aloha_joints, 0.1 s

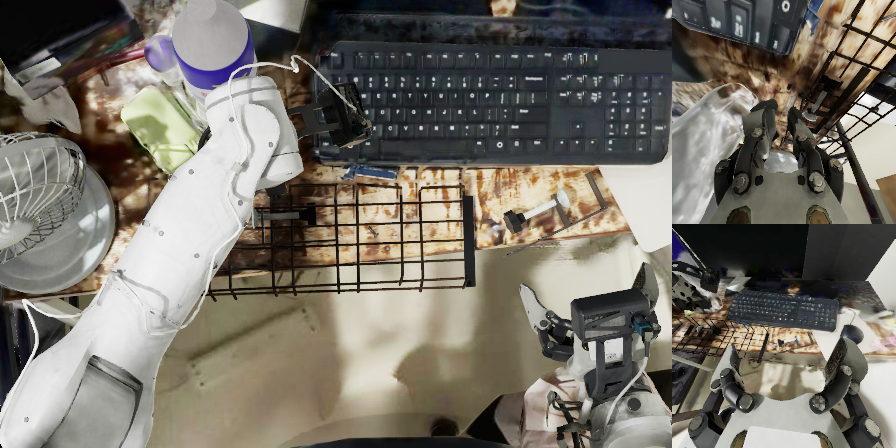R joints -129 -67 94 -136 -72 6 15, 354 -249 203, 95 13 -28, 14 -99 1, 120. L joints 35 -88 -46 -56 68 -41 -80, 521 81 71, 16 -2 -99, -95 -28 -14, 13. Camera 188 15 1287, 20 -1 -98, -4 -100 0
[0.611, -1.529, -0.811, -0.978, 1.181, -0.714, -1.400, 0.11, -2.245, -1.170, 1.642, -2.378, -1.263, 0.106, 0.253, 1.00]

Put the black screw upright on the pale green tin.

[0.575, -1.478, -0.711, -0.993, 1.131, -0.823, -1.348, 0.10, -2.245, -1.170, 1.642, -2.378, -1.263, 0.106, 0.253, 1.00]
